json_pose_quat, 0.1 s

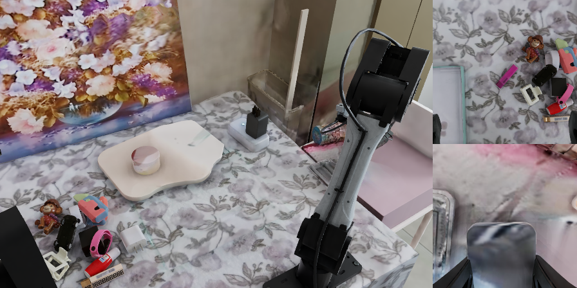R 218 -551 30, 23 9 -97, 18 -98 -5, 45. L 283 272 310, 47 0 -88, -1 -100 -1, 98. Camera -283 143 706, 67 -38 -64, -49 -87 0
{"right": {"position": [0.218, -0.551, 0.030], "rotation": [0.035, -0.988, -0.084, -0.121], "gripper": 0.045}, "left": {"position": [0.283, 0.272, 0.310], "rotation": [0.004, -0.970, 0.008, -0.244], "gripper": 0.098}}

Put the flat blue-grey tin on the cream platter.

{"right": {"position": [0.229, -0.514, 0.085], "rotation": [0.015, -0.986, -0.100, -0.129], "gripper": 0.000}}
